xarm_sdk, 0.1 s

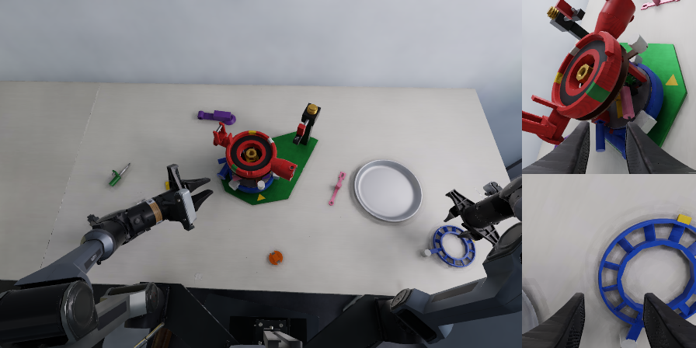R 226 -486 67, -2 6 -100, -83 -55 -2, 43. L 266 176 169, 61 -67 -41, -68 -18 -71, 25. Camera -17 24 871, 42 2 -91, 5 -100 0
right.set_servo_cartesian([226.3, -486.2, 67.3, -179.0, 3.3, -56.3])
right.set_gripper_position(363)
left.set_servo_cartesian([266.1, 176.3, 169.0, -120.2, -34.6, -119.3])
left.set_gripper_position(215)

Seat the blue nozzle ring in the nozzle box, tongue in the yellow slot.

right.set_servo_cartesian([227.6, -484.2, 64.1, -178.5, 4.2, -58.2])
right.set_gripper_position(359)
left.set_gripper_position(216)
